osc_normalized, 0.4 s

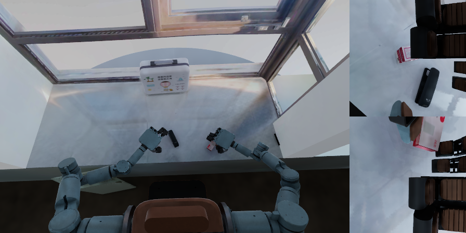R 462 -266 42, 11 0 -99, -86 -50 -10, 33, tips -69 -74 106, -79 -122 116, -53 -125 110, -14 -82 62, 5 -92 52. L 451 98 137, 6 2 -100, 95 -30 5, 86, tips -76 65 114, -92 162 114, -70 176 111, -12 83 62, 8 92 53. Camera 77 -5 1244, 44 0 -90, -3 -100 -2

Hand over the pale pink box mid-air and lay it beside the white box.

[-0.060, 0.297, 0.103, 0.000, -0.004, -0.323, 0.58, 0.000, 0.000, 0.000, 0.000, 0.000, 0.000, 0.000, 0.000, 0.000, 0.000, 0.000, 0.000, 0.000, 0.000, 0.000, -0.109, -0.213, -0.074, -0.425, 0.025, 0.084, 0.05, 0.004, 0.025, -0.015, 0.025, -0.052, 0.006, 0.025, -0.056, 0.010, 0.000, 0.000, 0.000, 0.000, 0.000, 0.000]
